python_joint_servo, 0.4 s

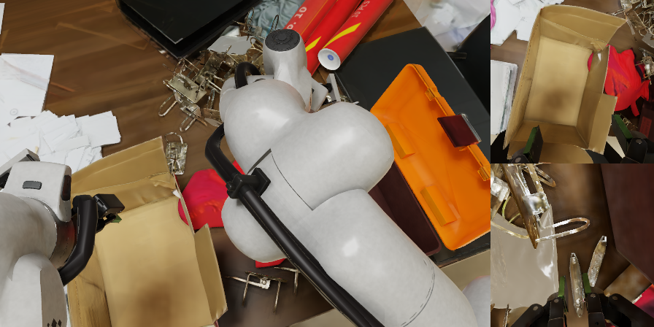R joints 40 56 -42 -105 42 141 74, 623 -335 55, -2 -15 -99, -99 12 0, 22. L joints -4 -44 -21 -161 -22 136 -29, 360 137 381, 29 -14 -95, 35 -90 24, 88. Camera 73 -13 1049, 44 -15 -89, -33 -94 0
right.servo_j([0.694, 0.973, -0.738, -1.826, 0.734, 2.455, 1.297])
right.gripper.move(0.022)
left.servo_j([-0.076, -0.762, -0.359, -2.809, -0.389, 2.378, -0.515])
left.gripper.move(0.088)

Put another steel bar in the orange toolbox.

right.servo_j([0.685, 1.011, -0.725, -1.809, 0.762, 2.469, 1.313])
right.gripper.move(0.023)
left.gripper.move(0.087)
